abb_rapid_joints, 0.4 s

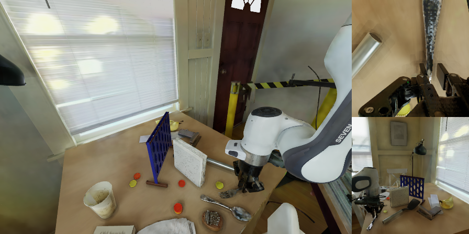R joints 5 13 -1 -156 -2 169 -34, 397 36 22, 1 1 -100, -65 76 0, 22. Camera 468 434 537, 42 -77 -47, -89 -45 -6
MoveAbsJ [5.1,12.9,-0.8,-155.6,-1.9,168.8,-34.2], vmax, fine, tool0;
g_MoveTo 21.9;

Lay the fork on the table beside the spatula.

MoveAbsJ [5.3,14.2,-1.1,-154.4,-2.9,168.4,-33.8], vmax, fine, tool0;
g_MoveTo 0.4;
